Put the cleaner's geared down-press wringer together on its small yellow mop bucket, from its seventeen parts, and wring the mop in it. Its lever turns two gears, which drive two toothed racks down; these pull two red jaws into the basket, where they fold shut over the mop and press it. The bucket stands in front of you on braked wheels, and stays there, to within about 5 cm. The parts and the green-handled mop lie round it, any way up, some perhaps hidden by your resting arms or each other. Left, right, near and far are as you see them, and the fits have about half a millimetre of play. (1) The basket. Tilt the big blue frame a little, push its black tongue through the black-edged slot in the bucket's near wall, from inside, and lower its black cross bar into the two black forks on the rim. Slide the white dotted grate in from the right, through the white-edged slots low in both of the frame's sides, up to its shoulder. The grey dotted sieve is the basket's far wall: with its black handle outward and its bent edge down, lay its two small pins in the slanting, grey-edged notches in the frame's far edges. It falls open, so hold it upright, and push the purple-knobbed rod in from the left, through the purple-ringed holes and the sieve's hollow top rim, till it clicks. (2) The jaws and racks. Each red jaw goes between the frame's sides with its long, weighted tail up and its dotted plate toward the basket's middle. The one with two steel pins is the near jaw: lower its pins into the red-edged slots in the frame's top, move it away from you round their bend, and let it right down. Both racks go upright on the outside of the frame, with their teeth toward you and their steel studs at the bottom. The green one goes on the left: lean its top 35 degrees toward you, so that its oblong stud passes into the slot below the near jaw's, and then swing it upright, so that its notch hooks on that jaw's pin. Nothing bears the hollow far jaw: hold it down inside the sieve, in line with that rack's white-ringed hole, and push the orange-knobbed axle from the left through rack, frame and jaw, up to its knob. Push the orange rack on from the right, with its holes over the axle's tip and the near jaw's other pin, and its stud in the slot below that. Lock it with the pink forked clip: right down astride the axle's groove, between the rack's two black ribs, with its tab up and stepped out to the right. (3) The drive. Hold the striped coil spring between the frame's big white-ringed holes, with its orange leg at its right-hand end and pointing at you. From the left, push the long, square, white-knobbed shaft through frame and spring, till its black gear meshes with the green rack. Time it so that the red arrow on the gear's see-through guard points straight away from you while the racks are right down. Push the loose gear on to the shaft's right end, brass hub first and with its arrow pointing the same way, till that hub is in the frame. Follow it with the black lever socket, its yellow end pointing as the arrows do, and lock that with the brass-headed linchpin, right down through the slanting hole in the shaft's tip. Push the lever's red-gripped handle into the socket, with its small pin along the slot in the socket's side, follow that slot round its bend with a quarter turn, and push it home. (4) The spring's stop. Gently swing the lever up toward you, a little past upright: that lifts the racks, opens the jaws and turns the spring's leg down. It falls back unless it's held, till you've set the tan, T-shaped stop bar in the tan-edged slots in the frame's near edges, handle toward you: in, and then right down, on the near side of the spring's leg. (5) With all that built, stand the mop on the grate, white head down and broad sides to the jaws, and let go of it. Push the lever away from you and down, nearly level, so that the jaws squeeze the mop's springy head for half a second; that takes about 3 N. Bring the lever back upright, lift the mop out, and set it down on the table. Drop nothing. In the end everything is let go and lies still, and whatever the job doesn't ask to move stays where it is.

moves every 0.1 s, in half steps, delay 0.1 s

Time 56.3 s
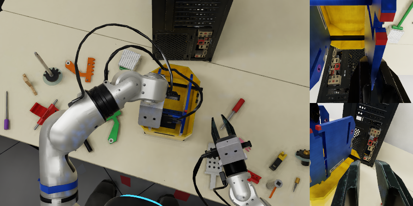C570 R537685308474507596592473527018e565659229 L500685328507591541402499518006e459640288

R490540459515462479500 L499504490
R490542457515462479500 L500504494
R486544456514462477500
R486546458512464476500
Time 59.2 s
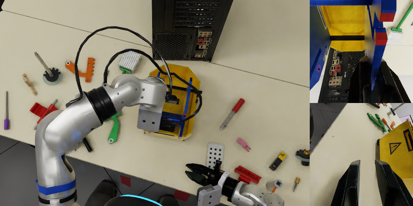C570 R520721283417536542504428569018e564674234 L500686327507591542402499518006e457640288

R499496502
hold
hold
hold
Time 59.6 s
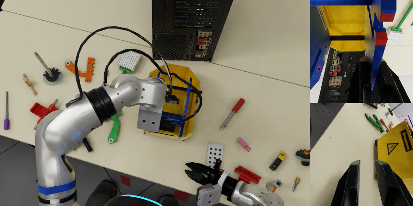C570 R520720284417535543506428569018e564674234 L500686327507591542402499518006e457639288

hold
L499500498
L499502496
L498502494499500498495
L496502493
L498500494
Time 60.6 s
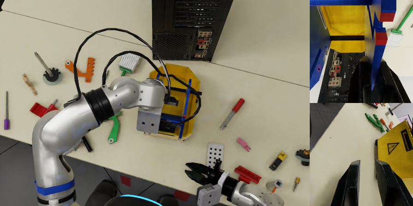C570 R520720284417535543506428569018e564674234 L499686326508591541401500517006e456639288

hold
L499498498
hold
L497498497
L496498495
L498498494
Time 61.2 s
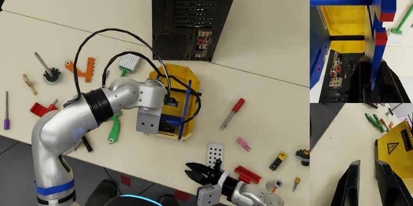C570 R520720284417535543506428569018e564674234 L499686325508591541402500518006e456639288

L499498496
L496498495
L496498495
L499498496
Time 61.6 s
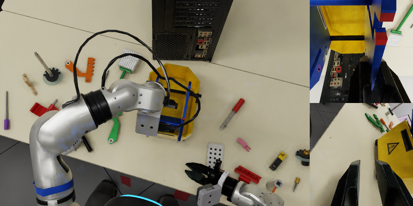C570 R520720284417535543506428569018e564674234 L499686324508591542402500519006e455639288

L498498499
hold
hold
hold
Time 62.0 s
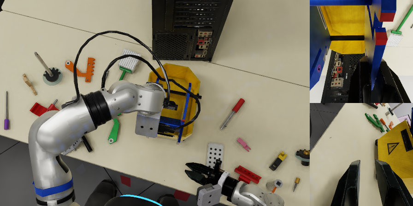C570 R520720284417535543506428569018e564674234 L499686323508591542402500519006e455638287

hold
L498500501
L498500499499498498495
L498502501496498499495
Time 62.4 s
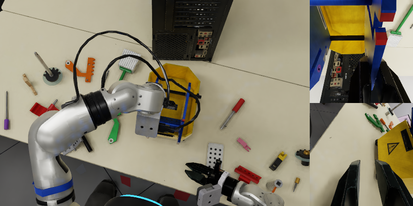C570 R520720284417535543506428569018e564674234 L499686323508591542402500518006e455639287

L501504502492500500495
L502506506490500501495
L504506505490502501495
L504508505490502501495
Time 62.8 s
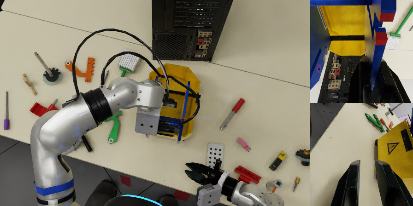C570 R520720284417535543506428569018e564674234 L499687324507592538401501517006e456639288

L504508505490500501495
L504508505490500503495
L502508506490500503495
L501506504494500500495
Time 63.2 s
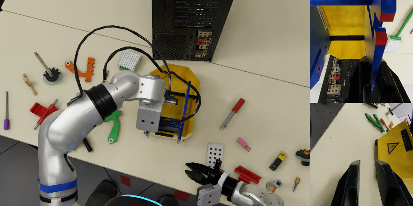C570 R520720284417535543506428569018e564674234 L499688325506594533402500518006e458641289

hold
hold
hold
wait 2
R507502496502492487517 L500502500500500500518
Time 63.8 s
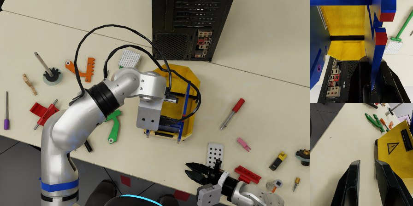C570 R520720284417535543506428569018e564674234 L499688325506595531402500518006e460642289

R514502490506484471517 L500500500500500500518
R518504482508478462510 L497478490499500502513
R515506481509476460500 L495460481
R517504485509476460500 L492450471493508496500
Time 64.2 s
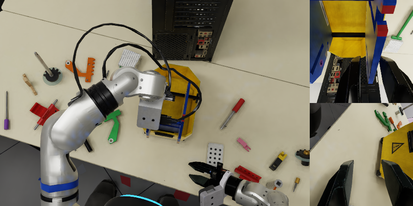C570 R523720282420547538488426567035e565670234 L500685325507594532401501517023e459641289

R517502485509476460500 L491454467487514489500
R517502485509478460500 L491474467479520485500
R517502487509478460500 L495490468476526482500
R520502488509478460500 L490502474477526477500
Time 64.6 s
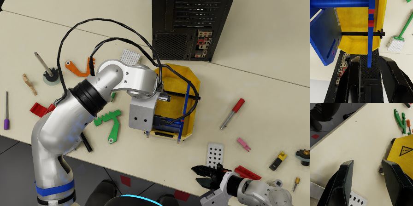C570 R526720279429563530462429560036e565665232 L498677320517596524403511523023e455639287

R520502490509476460500 L487504477478526475500
R522502490509476458500 L479506479487526470500e454510500
R523502492509478458500 L472506483493524467500e443514496
R523500492507478459500 L456516490505518474500
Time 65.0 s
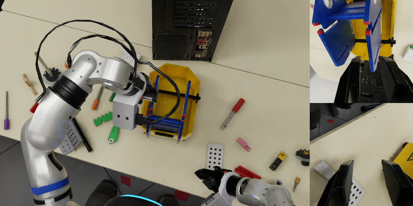C570 R529720277442578524439439550036e565660230 L495676318538592511412533533023e448641288

R521500494507478459500 L456524492510514478500
R524498495507478459500 L453526495521506486500
R524498495509478458500 L453528497526502489500
R524496497509478458500 L452530499529496494500
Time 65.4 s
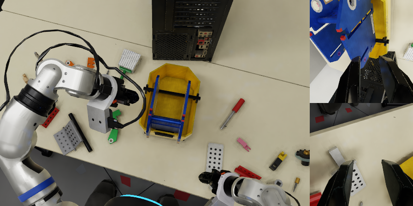C570 R533720275459589520420454539036e565658229 L485678318552584516418544538023e433645284

R522494498507480460500 L456530498530496496500
R517496501506486471500 L474522497523498500500
R517496501506486471500 L491514496513502502500
R521494502507482465500 L505510496505504503500
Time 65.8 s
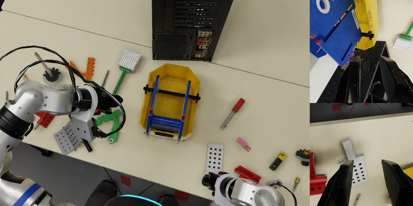C570 R535719274476595519409471529036e565656229 L478681318554578531418541540023e423649277

R524494504507480459500 L501510498
R526496503506480457500 L499510496
R516508506506484471500 L499512496
R510514507506490484500 L499512496
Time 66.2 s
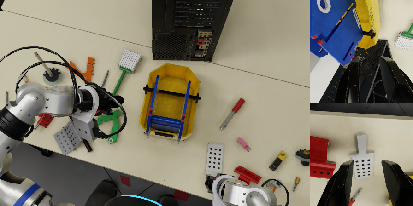C570 R539719273495598520402491518036e565656230 L478681318555577532419541541023e422649276

R507518509504496491500 L501508498
R506520507502498493500 L501504498
R506520507502498493500
R508520506502496493500
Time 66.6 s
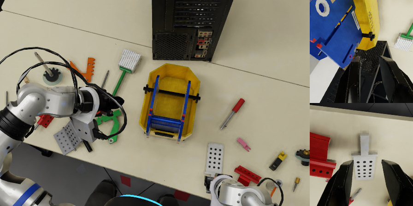C570 R539721274499598521401496515036e565657231 L478682318554578531418540542023e422649276

R506518507503496495500
R505512505
R505506505
R504504505
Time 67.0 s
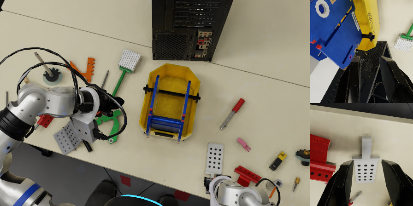C570 R539724274500598521401497513036e565659232 L478683318554578531418540542023e422649277

R503504503
R503504503
R503502503
R503502503
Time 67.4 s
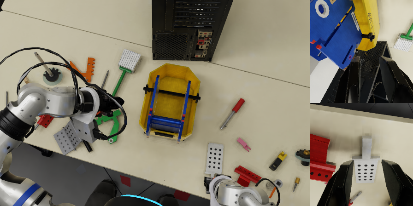C570 R540724274501598522401498513036e565659232 L478683318554578531418540542023e422649277

hold
hold
hold
hold
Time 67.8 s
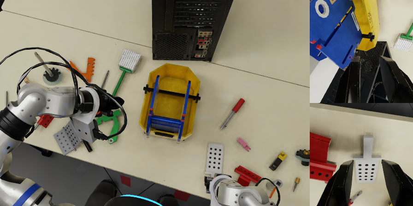C570 R540724274501597522401498513036e565659232 L478683318554578531418540542023e422649277

R499516504
R498528509499502498500
R499532511
R505520509
R506516507
